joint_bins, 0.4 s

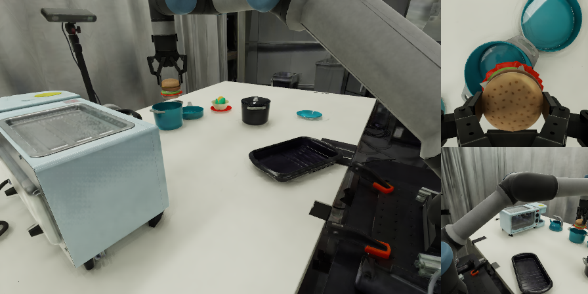R joints -196 -34 35 -91 -90 26, 847 -111 171, 0 0 -100, -67 -74 0, 59. Camera 187 496 348, 52 -72 -45, -82 -58 -3

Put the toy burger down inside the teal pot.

132 143 109 132 128 132 59
